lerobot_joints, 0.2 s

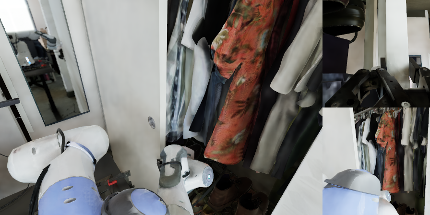R joints -95 80 56 -139 -35 141 -100, 402 76 -20, -2 85 -52, -100 -2 0, 34. Camera 8 -481 737, 48 69 -54, 82 -57 0
{"j1.pos": -95.4, "j2.pos": 80.4, "j3.pos": 56.1, "j4.pos": -138.7, "j5.pos": -35.5, "j6.pos": 141.4, "j7.pos": -100.2, "grip.pos": 40}

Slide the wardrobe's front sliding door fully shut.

{"j1.pos": -99.4, "j2.pos": 78.7, "j3.pos": 57.9, "j4.pos": -135.2, "j5.pos": -34.0, "j6.pos": 134.6, "j7.pos": -103.4, "grip.pos": 0}
